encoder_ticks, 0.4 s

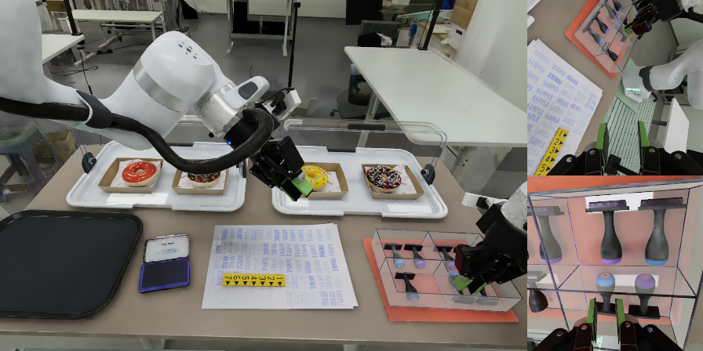R joints 25 -46 -43 -171 -22 125 14, 267 -416 39, -8 21 -97, -9 -98 -20, 24. L joints -23 0 -13 -121 -61 113 39, 340 -70 212, -41 -70 -58, -48 -37 79, 38. Camera -65 3 573, 78 -1 -63, 1 -100 3
2337,1525,1555,107,1803,3475,2208,24,1784,2050,1902,666,1356,3331,2494,38

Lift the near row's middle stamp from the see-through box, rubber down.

2347,1554,1537,96,1797,3517,2207,24,1784,2050,1902,666,1356,3331,2494,38
